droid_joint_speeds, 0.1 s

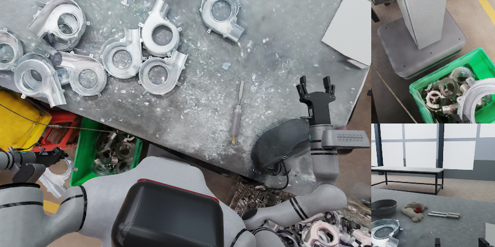R joints -10 121 -55 -104 -104 -59 118, 423 -339 201, 94 22 -27, 23 -97 2, 64. L joints 46 -81 72 89 107 90 -18, -73 445 18, -11 -25 -96, -89 45 -2, 5. Camera 238 6 748, -7 -1 -100, 26 -96 -1

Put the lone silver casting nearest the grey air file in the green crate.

[0.00, 0.00, 0.00, 0.00, 0.00, 0.00, 0.00, 0.00, 0.03, -0.24, 0.21, -0.29, 0.29, -0.41, 0.47, 1.00]
